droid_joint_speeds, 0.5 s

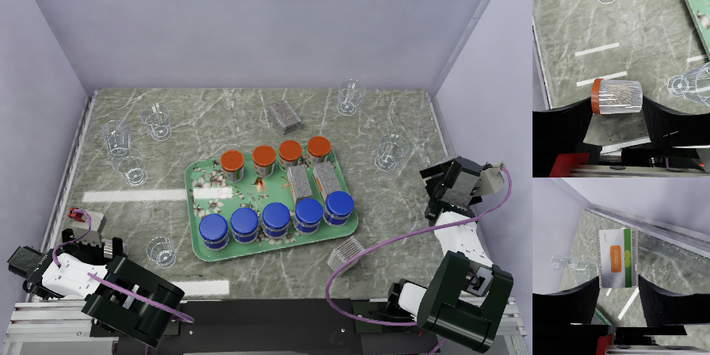R joints -25 68 31 5 9 44, 316 -449 109, 70 -48 -53, -71 -46 -52, 69. L joints 66 56 22 -44 49 73, 154 396 42, 75 -17 -64, -21 -98 1, 86. Camera -180 23 962, 51 -2 -86, -2 -100 2

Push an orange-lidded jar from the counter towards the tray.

[0.26, 0.04, -0.13, 0.17, 0.53, 0.74, 0.68, 0.02, 0.02, -0.02, 0.01, 0.03, 0.04, 0.00]
